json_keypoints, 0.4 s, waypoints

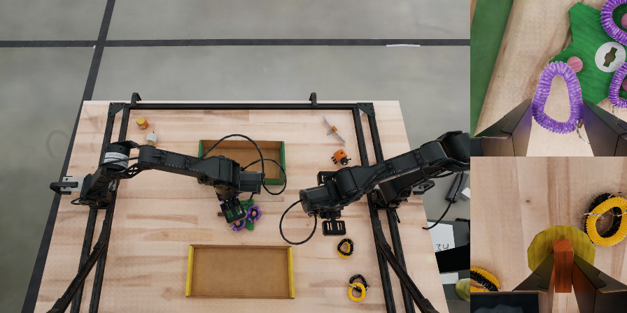R -47 -258 81, 1 1 -100, 100 -1 1, 12. L -6 45 58, 2 -4 -100, -93 -36 -1, 37. Camera -301 6 1047, 41 1 -91, 0 -100 -1
{"right": {"points": [-47.5, -258.7, 200.7, -62.7, -257.5, 80.6, -31.0, -257.7, 80.8]}, "left": {"points": [-9.0, 49.7, 177.5, -33.1, 34.4, 57.5, 20.4, 55.4, 57.8]}}

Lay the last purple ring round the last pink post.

{"right": {"points": [-47.3, -258.7, 200.6, -56.8, -257.6, 80.6, -36.8, -257.8, 80.7]}, "left": {"points": [-15.4, 19.9, 166.4, -22.2, 11.3, 46.5, -2.9, 16.5, 46.7]}}
